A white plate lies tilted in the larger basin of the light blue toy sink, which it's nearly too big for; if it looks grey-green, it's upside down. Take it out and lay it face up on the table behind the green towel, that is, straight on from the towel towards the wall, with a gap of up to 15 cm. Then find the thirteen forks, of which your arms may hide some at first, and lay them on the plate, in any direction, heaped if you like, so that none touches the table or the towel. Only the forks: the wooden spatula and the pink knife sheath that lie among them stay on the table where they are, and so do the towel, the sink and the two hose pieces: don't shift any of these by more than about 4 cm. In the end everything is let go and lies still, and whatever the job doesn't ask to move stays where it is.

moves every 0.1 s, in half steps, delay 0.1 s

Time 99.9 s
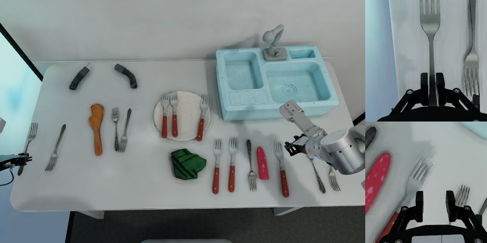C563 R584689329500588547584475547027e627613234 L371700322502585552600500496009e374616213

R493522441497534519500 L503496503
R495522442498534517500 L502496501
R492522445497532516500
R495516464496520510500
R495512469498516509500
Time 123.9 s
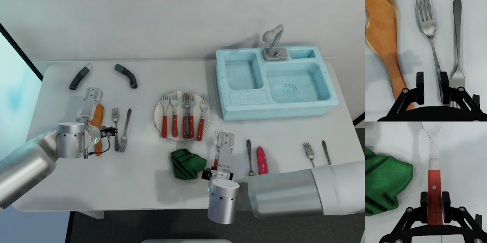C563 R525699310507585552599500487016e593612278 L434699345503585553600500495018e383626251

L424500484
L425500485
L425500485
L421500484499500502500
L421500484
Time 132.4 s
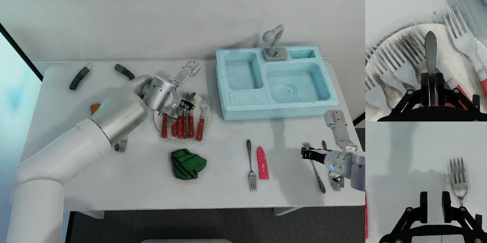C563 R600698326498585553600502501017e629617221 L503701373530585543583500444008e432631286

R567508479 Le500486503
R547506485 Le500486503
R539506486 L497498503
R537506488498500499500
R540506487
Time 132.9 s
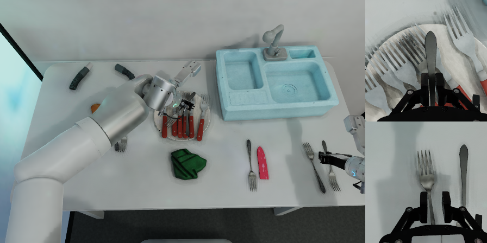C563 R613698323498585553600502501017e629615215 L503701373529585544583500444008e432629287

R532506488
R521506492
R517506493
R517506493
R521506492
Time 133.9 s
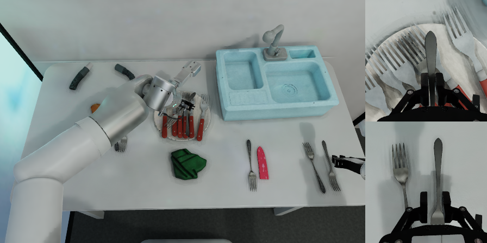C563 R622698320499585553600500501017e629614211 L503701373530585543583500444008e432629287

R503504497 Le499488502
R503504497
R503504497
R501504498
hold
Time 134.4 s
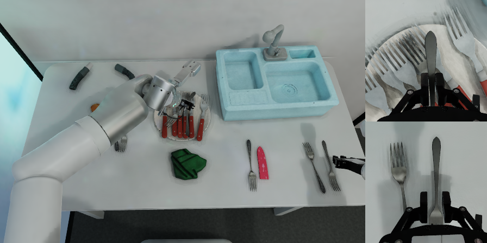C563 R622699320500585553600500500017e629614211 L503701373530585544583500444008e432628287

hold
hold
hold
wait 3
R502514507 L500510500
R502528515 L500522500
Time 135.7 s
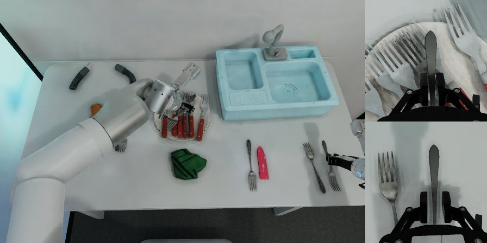C563 R624710325501585553600500499017e629618220 L503705373530585544583500444013e432629287

R498524499 L481452491499494502500
R498510499500502500483 L462456486502488501500
R498504499500502500483 L449476477503484500500
R497500500500500500491 L438498467500480500500
R497500500499498502493 L440504466498480499500
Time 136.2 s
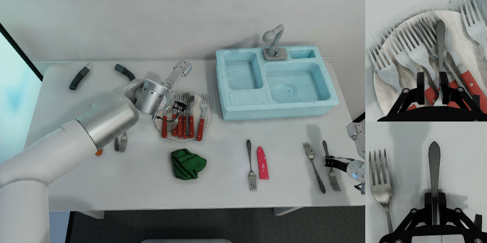C563 R624714325502585552600499498007e629619222 L495698369524585547588501453017e423628284

R496472499499500502493 L440506466498480499500
R497442500500500500493 L438506467500480500500
R482426508503498500493 L443504468500482500500
R467428511504496501493 L445504468498484499500
R468450509 L460502479498488499500e470516477
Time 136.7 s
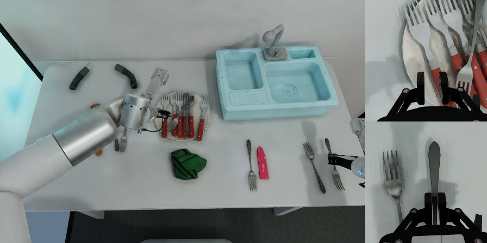C563 R621705325501586551600500500007e629617219 L479698362516585550595500469017e409630278

R462474510503494500493 L457504479500486500500e470518477
R447488509501492498493 L448504471500482500500
R431492509502490501493 L437506466499480502500
R430494510502490501493 L438504467500480500500
R433496510500492500493 L438504467500480500500
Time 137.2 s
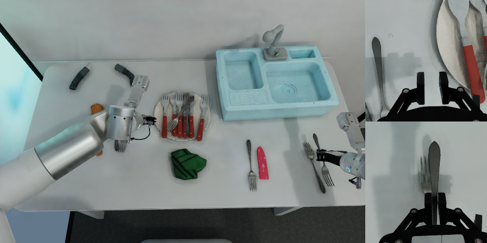C563 R609701326498586552600499505007e629617220 L466699355508585552599500485017e400632271

R430494510502492501493 L437504466498480499500
R430494510502490501493 L438504467498480499500
R433496510502490501493 L440504469499480502500
R455496509502494501493 L463504478499488502500
R471494506502496501493 L470502482500492500500
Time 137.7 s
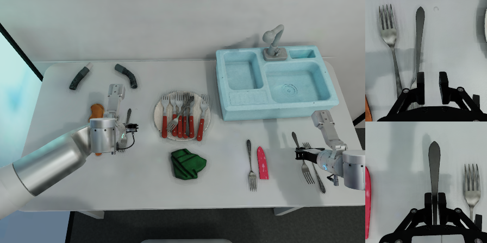C563 R593701328494586551599500512007e629619226 L451699348499585553600500502017e392632263

R476494506 L468502482500490500500
R473494506500496500493 L465504483500488500500
R479494506 L473502485500492500500
R488494505 L484502488
R495496503 L487502491500496500500
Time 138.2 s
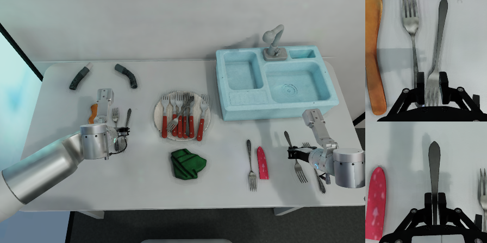C563 R588701328493586551599500514007e628620228 L445699345495585553600500509017e389632258

R497496503 L485502492500494500500
R497496503 L484502491
R497496503 L487500491499496502500
R499496502 L487502491499494502500
R500496503 L485502492
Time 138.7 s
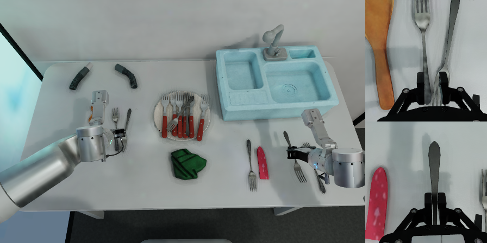C563 R587701329493586551599500515007e628620229 L441700343493585552599500514017e387631257

R500496503 L490502494e494488495
L495500496e496488499
hold
hold
hold
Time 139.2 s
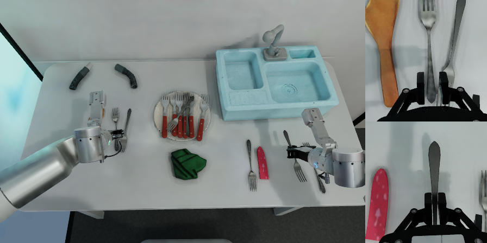C563 R587700329493585551599500515007e628620229 L440700342492585552599501515017e387630256

hold
R480500499 L498514509
R460500500 L497528519500498500500
R436500500502500501493 L495544527
R428502501502502501493 L496552531
R422504498499502502493 L495556524498498499500
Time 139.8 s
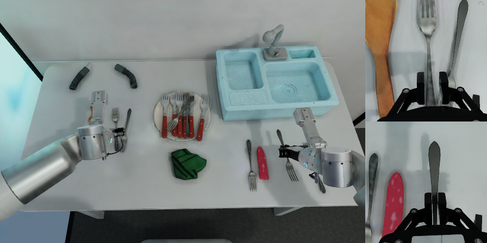C563 R579700329494585552599500513007e627621233 L440705347492585552599500515017e389632258

R423504497 L495556514
R423502499500500500493 L496544505
R425502498500502500493 L498528499
R420504497 L498514499499500502483
R423504497500502500493 L498510499499500502483
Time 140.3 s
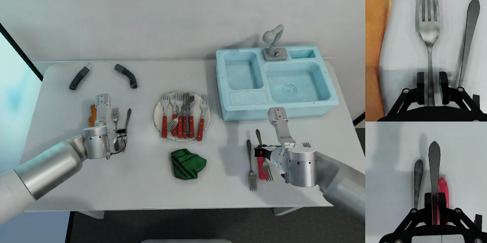C563 R561700330495585552600500510007e622626245 L439714350492585552599499516012e391635261

R423504499e467534550 L498508499500500500492
R422502501499500502493e464534551 L498508499500500500494
R424504505 L498478496499500502494
R429504512499502502493 L498448496499500502494
R433504519500504500493 L516430509502506501494
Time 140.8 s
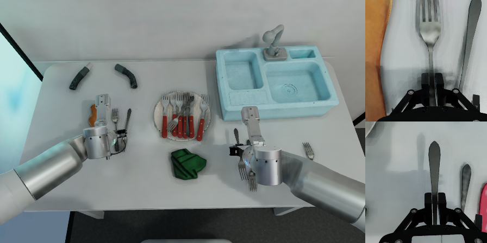C563 R543700331496585552600500508007e614632257 L439713349491586551599500516007e391635261

R439502524 L530428518503512500494
R457502518 L528450514501512498494
R458500530500502500493e462488541 L540472519502516501494
R450500542e448486550 L557490520500524500494
R445498548501502498493 L564494524500528500494
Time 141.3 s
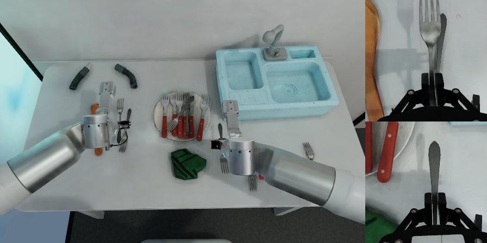C563 R530700337497586552600500505007e602634269 L447701352498585552600500504007e392631263

R449500549 L557498526502526501494
R452502551 L561500524502526501494
R454500553500502500493 L560502523500524500494
R453498554 L551500521500520500494
R453500554500504500493e435488531 L542500518500518503494
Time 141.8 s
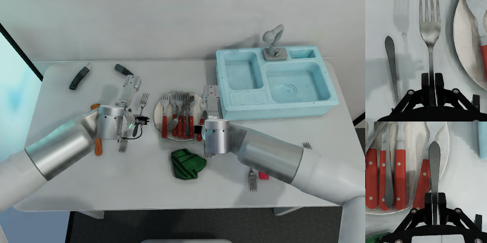C563 R517701350498585552600500504007e588634278 L463701358511585552598499481007e399631270

R453500557e432488529 L522500511500510503494e515510510
R454500558 L505498504e504510501
R455500554501502498493
R455504554
R454508556500504500493
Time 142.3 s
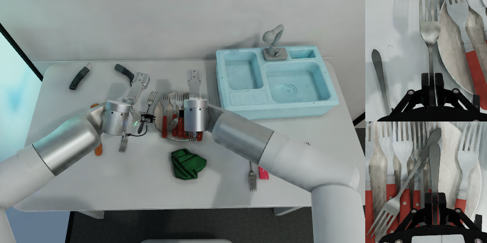C563 R505701363499586552600500502007e571632285 L467700360513585551597500475007e402632272

R462510549
R480516525
R498526509
R504522501501500498514
R503512497501500498511
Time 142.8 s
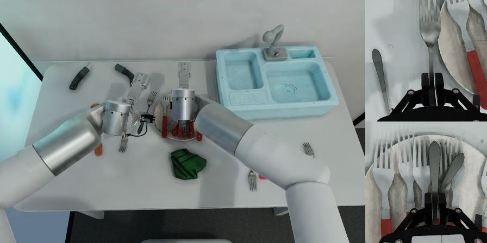C563 R499704371500585552600500500008e558633286 L467700359513585551597500475007e402632272

R501504498500500500508
R503504500
R503504500
R503504500
R509476492
R516448488
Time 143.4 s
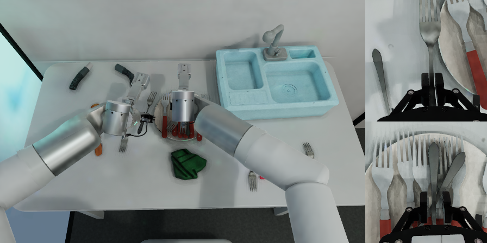C563 R499704371500585552600500500017e559633286 L467700359513585551597500475007e402632272

R533448478e559496496
R546466466e576506489
R550484458500498500500
R549488456
R552488455499498502500
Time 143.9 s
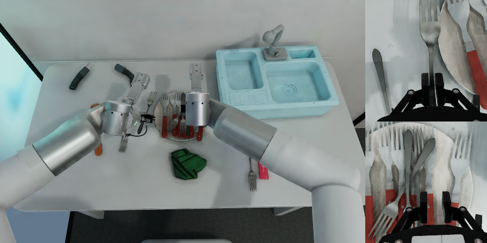C563 R509695363500585552600499501017e574632284 L467700359513585551597500475007e402632272

R552492458
R554490460500498500500
R555492455
R554492460
R554494460500498500500
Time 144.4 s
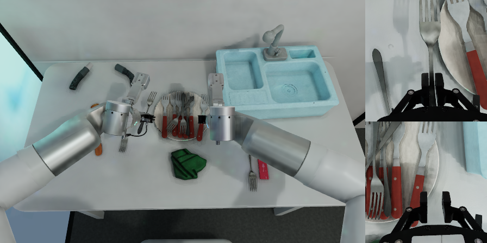C563 R523693352499585552600500502017e591631277 L467700359513585551597500475007e402632272

R558492458e563480462
R557494459e560476462
R557492462500498500500
R558492461
R558494463
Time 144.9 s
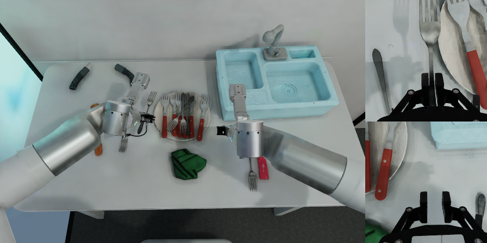C563 R537692342498585552600500504017e606628268 L467700359513585551597500475007e402632272

R558496463500498500500
R560498462
R558500463
R558502463501498498500
R563502462
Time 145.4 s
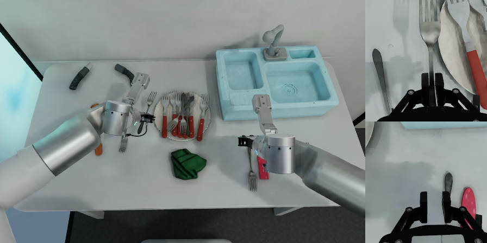C563 R551691333497585552600500505017e618625254 L467700359513585551597500475007e402632272

R563504462
R561504463498498499500
R563504462
R561504466
R561506466500500500500
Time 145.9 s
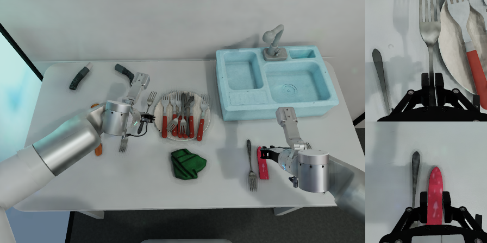C563 R567691324496585552600500507017e626621237 L467700359513585551597500475007e402632272

R564508466
R564510466498500499500
R563510467
R566510467500498500500
R565510469
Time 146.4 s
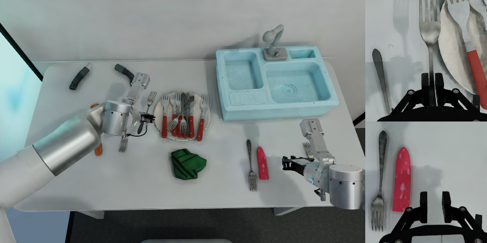C563 R582693317495585553600500509017e629617220 L467700359513585551597500475007e402632272

R566512470
R565514472497500500500
R568516471
R566514473
R544510483
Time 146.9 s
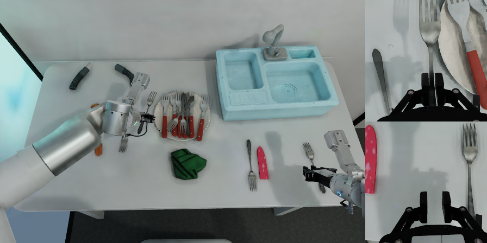C563 R597696310494585552599500511017e629613206 L467700359513585551597500475007e402632272

R536508486498500499500
R533508486
R539510486
R530508489
R518504495
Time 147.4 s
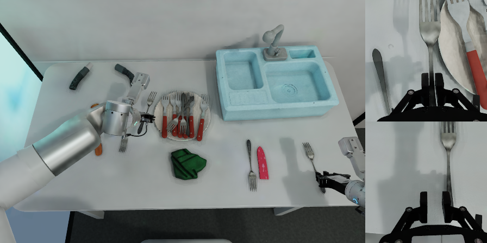C563 R606697306494585552599500512017e628611201 L467700359513585551597500475007e402632272

R515504495
R514504493
R518506492500500500500
R517504493
R518504495
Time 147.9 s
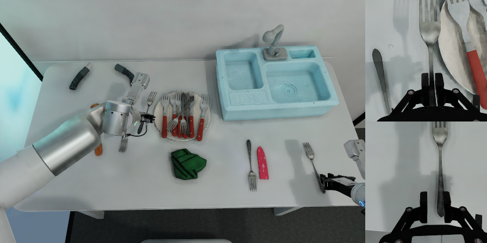C563 R609698305494585552599500512017e627610200 L467700359513585551597500475007e402632272

R517504496e498488499
R511504496e500488500
R507502495
hold
hold
